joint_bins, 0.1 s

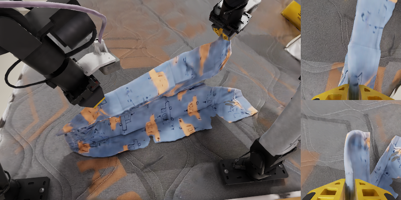R joints 17 102 107 -83 19 69, 362 -294 246, 29 -25 -92, -79 -60 -8, 9. L joints -53 80 77 -67 9 0, 164 92 213, 9 -36 -93, -82 -56 14, 9. Camera -97 4 572, 56 -10 -82, -10 -99 5

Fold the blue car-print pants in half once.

125 110 103 143 126 125 10 118 127 122 133 118 121 10
